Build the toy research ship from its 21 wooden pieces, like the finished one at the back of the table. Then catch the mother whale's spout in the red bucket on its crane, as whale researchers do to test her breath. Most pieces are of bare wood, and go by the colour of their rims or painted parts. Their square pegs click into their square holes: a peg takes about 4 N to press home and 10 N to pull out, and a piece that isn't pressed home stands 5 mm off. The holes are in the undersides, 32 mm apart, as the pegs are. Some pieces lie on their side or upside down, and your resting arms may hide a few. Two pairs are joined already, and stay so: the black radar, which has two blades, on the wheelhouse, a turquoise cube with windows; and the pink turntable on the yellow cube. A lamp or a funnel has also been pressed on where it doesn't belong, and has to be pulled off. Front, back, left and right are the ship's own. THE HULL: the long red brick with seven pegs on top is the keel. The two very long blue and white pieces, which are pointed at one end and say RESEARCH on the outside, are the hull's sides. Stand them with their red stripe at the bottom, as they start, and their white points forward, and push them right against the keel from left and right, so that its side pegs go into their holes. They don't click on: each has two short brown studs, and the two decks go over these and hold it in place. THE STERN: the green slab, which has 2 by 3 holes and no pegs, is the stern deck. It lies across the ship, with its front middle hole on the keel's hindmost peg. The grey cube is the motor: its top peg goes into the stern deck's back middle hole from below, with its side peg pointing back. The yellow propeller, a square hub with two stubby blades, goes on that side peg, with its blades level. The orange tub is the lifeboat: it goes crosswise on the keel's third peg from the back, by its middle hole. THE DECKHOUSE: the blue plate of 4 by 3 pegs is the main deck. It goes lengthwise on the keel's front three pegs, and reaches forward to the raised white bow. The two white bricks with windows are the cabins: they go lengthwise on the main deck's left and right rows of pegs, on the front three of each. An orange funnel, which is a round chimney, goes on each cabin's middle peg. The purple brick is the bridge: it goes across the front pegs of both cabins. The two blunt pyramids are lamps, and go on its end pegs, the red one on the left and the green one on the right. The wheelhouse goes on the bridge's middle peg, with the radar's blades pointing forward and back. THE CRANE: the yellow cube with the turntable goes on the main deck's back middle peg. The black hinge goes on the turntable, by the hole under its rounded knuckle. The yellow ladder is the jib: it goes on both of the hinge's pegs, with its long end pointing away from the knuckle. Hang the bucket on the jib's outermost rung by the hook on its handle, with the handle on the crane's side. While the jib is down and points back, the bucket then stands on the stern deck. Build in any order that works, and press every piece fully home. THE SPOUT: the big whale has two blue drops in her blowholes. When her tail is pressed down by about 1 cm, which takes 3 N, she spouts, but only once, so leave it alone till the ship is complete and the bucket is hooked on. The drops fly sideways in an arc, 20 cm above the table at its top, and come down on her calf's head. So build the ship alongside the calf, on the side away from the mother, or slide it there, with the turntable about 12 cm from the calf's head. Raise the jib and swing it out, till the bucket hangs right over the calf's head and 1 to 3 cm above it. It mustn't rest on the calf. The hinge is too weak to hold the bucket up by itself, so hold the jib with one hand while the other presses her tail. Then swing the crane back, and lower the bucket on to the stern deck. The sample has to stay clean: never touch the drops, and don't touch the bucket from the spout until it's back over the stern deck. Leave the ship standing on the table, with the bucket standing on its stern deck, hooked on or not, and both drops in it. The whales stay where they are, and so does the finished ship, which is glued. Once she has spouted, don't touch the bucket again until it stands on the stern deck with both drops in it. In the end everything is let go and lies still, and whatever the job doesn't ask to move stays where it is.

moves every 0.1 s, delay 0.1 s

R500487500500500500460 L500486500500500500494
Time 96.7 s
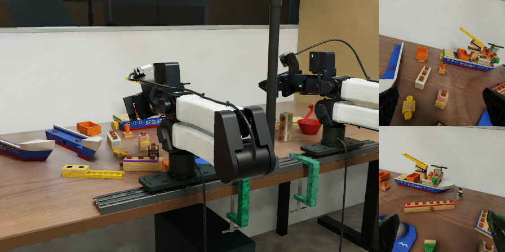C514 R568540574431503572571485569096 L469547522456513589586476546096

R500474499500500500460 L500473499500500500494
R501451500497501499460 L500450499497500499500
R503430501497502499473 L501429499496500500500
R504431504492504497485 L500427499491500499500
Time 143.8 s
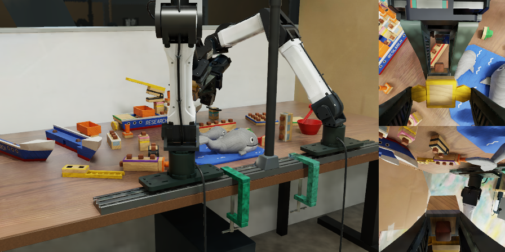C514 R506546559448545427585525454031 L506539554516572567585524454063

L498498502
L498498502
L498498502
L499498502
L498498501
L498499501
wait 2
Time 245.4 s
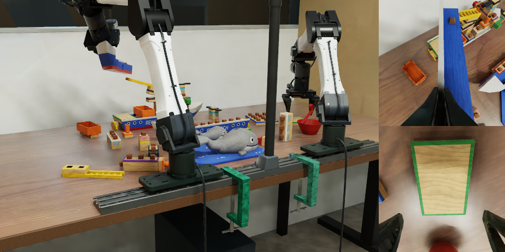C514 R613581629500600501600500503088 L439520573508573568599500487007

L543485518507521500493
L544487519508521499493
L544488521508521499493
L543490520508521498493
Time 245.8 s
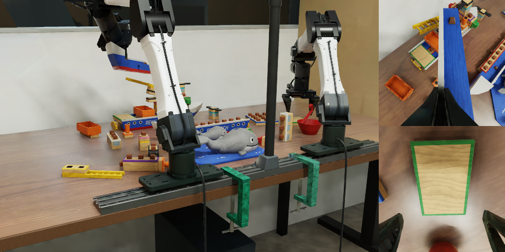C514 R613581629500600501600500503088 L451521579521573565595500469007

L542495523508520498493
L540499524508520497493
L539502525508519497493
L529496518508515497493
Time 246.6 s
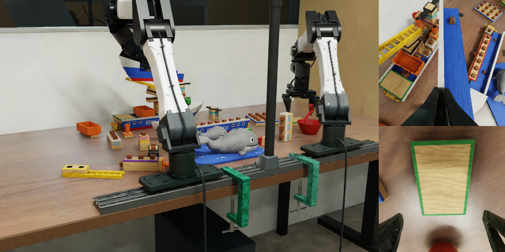C514 R613581629500600501600500503088 L468531593541571558583499444007

L527503517507512496493
L527502518508512497493
L530505522509513496493
L526502516507512496493
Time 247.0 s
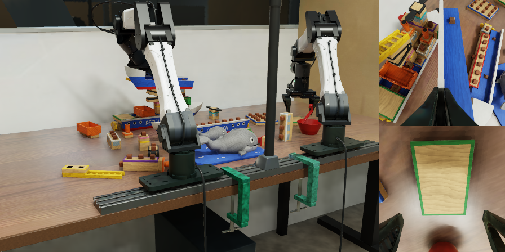C514 R613581629500600501600500503088 L476540600547570554576499435007

L528504515507512495493
L528503516508512496493
L532506518508513495493
L529501513507511495493
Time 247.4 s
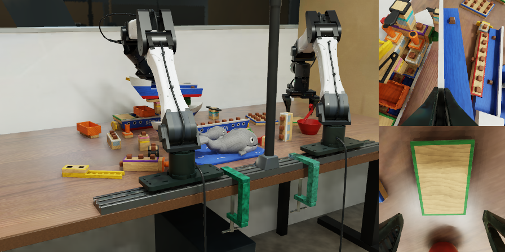C514 R613581629500600501600500503088 L482548605552569550570499429007

L530503512507511495493
L530504512508511495493
L533509513507513494493
L529507508505511494493
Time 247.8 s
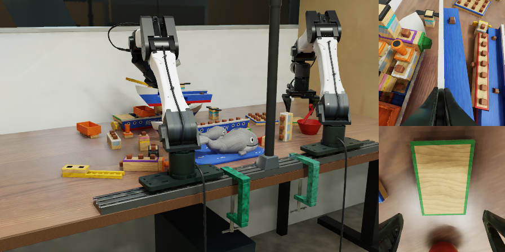C514 R613581629500600501600500503088 L489554608556568548565500424007

L530509507505511494493
L529507508507511494493
L531507508507511494493
L525503504505509494493
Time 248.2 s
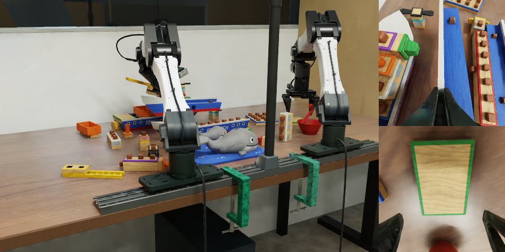C514 R613581629500600501600500503088 L496563611561567544559500419007

L522503502504508494493
L518500502505507494493
L517500502505507494493
L517501499504507494493
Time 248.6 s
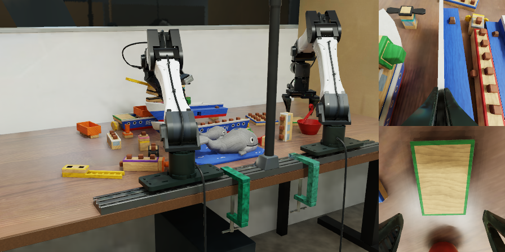C514 R613581629500600501600500503088 L500568613563566541555500416007

L516502497503506494493
L514500496503505494493
L512501494502504494493
L511501494502504494493
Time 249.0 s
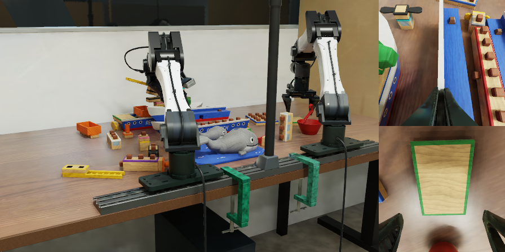C514 R613581629500600501600500503088 L502572613564565541553501415007

L511499494502504494493
L511498494502504494493
L511496494502504494493
L510493495502504494493
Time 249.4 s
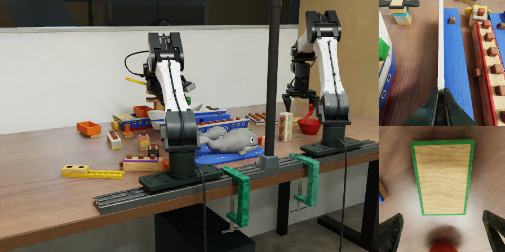C514 R613581629500600501600500503088 L502575613564565541553501415007

L510490496502504494493
L510489496502504494493
L510489496502504494493
L510489496502504494493
L509490497502504495493
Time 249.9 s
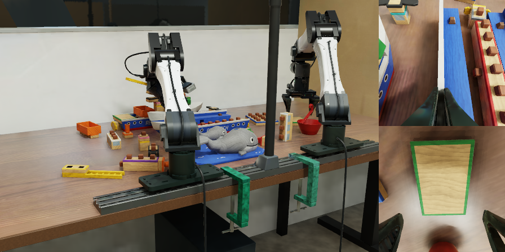C514 R613581629500600501600500503088 L503575612565564540552500415007

L507492497502503496493
L505493498502502498493
L502495499
L500492501
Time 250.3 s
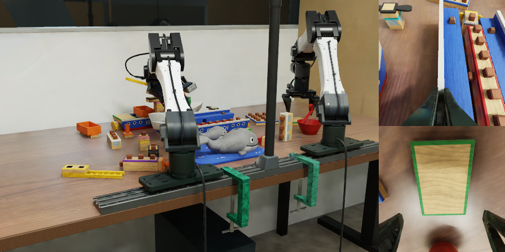C514 R613581629500600501600500503088 L505575611569562538550498413007

L499492502
L499492502
L499493501
L499493501
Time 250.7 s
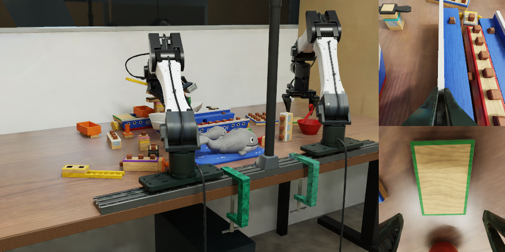C514 R613581629500600501600500503088 L505575611569561539550499413007

L499493501
L499492501
L499492501
L499494501
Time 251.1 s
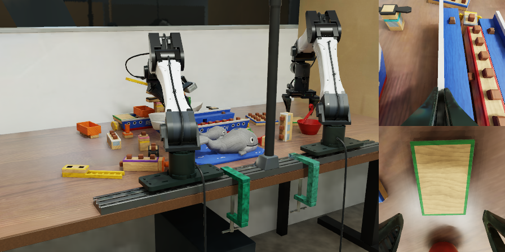C514 R613581629500600501600500503088 L505575611569561539550499413007

L499498501
hold
L499502500
L499502500
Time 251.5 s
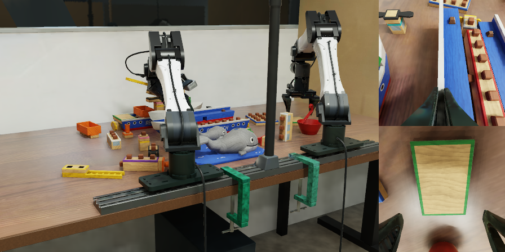C514 R613581629500600501600500503088 L505573612569561540550501413007

L499502500
L499502500
L499502500
L499506500
L499510499
L500513498
L500516496
L500513496
L500512497
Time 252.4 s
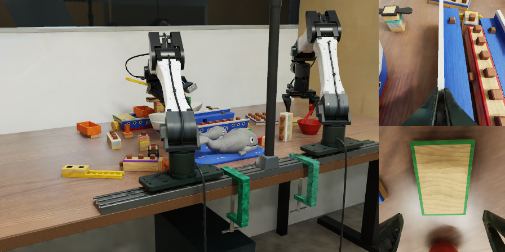C514 R613581629500600501600500503088 L505576611569561540550501413007

L500512497
L500510497
L501510497
L500509498
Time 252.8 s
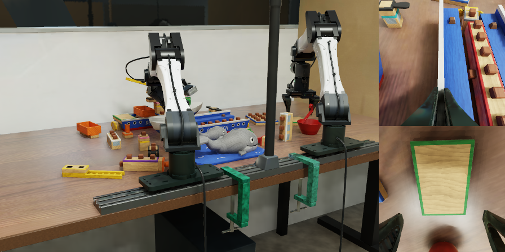C514 R613581629500600501600500503088 L505578611569561540550501413007

L500508498
L501508498
L501507498
L501506498
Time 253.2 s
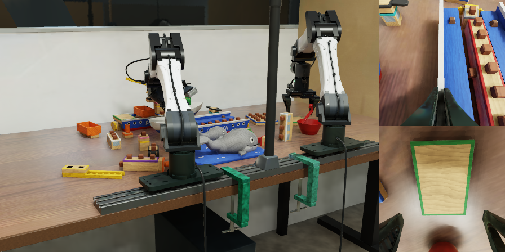C514 R613581629500600501600500503088 L505579610568561540550501413007

L501506498
L501505499
L500504499
L500504499
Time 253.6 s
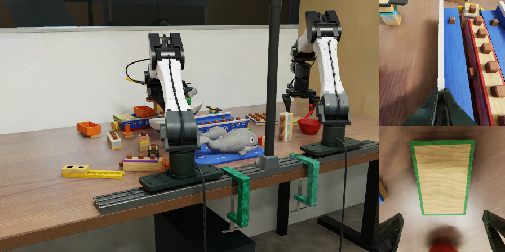C514 R613581629500600501600500503088 L505579610568561540550501413007

L500504499
L500503499
L500503499
L501503500
L500503500
L500502500
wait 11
L501502500
L501503499
L502503498499499500493
L502504498
L502504496
L503504495
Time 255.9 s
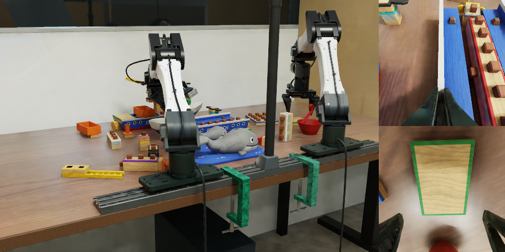C514 R613581629500600501600500503088 L505580611568561541550502413007

L503504495
L503504494
L503504494
L503503494
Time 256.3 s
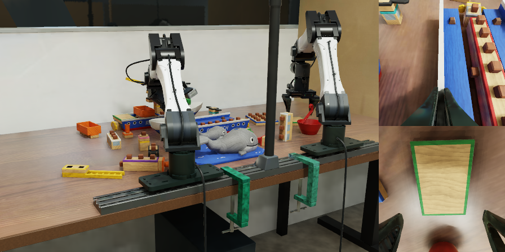C514 R613581629500600501600500503088 L505580611568561541551502414007

L503504495
L503503496
L502503497
L502503497
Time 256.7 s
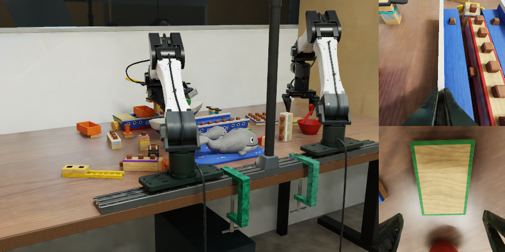C514 R613581629500600501600500503088 L506580610568561541551501414007

L501503498
L501502499
L501502499
L500502499
L500502499
L500502499
L500502499
L500502500
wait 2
L500501500
L500501499501500501493
L501501498
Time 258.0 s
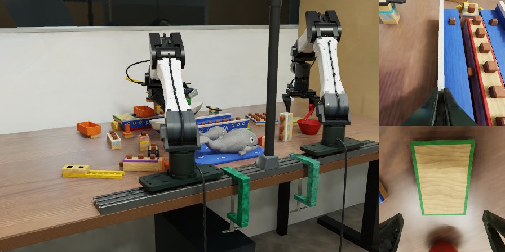C514 R613581629500600501600500503088 L506580609569561540550500414007

L501501498
L500501498
L500501498
L500501497
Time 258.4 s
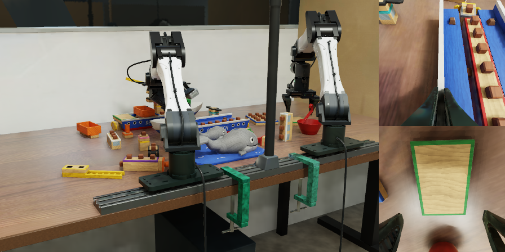C514 R613581629500600501600500503088 L507580608569561540550501414007

L500501497
L500501498
L500501498
hold
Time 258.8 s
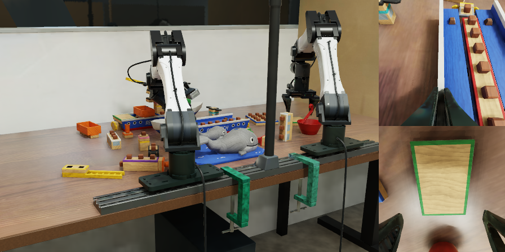C514 R613581629500600501600500503088 L507580607568561540550501414007

hold
L498501500
L498501501
hold
L498501501
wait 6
L499500500
L499500499
L499500498
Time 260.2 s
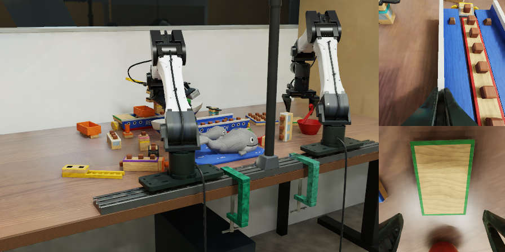C514 R613581629500600501600500503088 L508580607568561540550501414007

L500500498
L500500497
L500500497
L500501497
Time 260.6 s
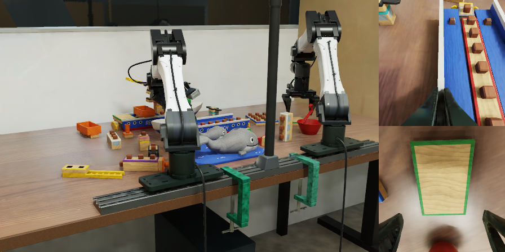C514 R613581629500600501600500503088 L508580607568561541550502414007

L500501497
L500501497
L500501497
L500501498
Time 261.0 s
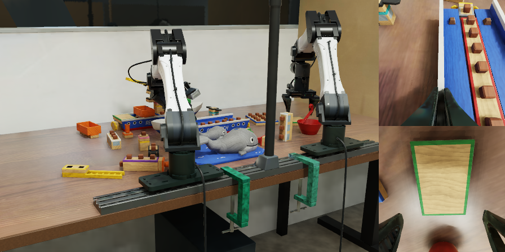C514 R613581629500600501600500503088 L508580607568561541550502414007

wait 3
L500499499
L501499498500501500493
L501499498
L501499498
L501499498
L501498498
